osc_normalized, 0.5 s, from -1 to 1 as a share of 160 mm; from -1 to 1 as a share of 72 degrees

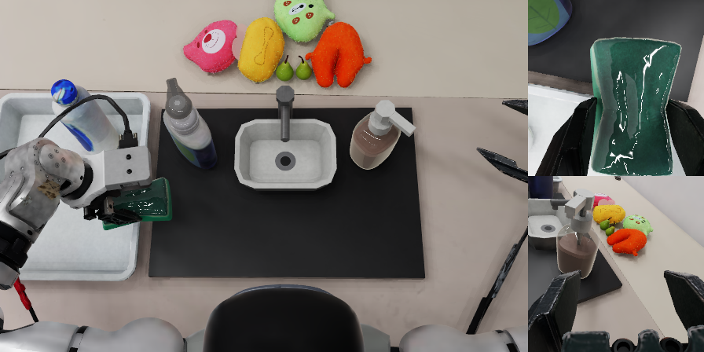R 306 -261 169, 54 78 -30, 83 -47 30, 63. L 229 214 105, 5 -42 -91, -98 -19 3, 45. Camera 3 3 849, 33 4 -94, 2 -100 -4

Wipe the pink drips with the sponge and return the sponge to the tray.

[0.000, 0.000, 0.000, 0.000, 0.000, 0.000, -0.53, 0.038, 0.447, -0.370, 0.000, 0.000, 0.096, 0.36]
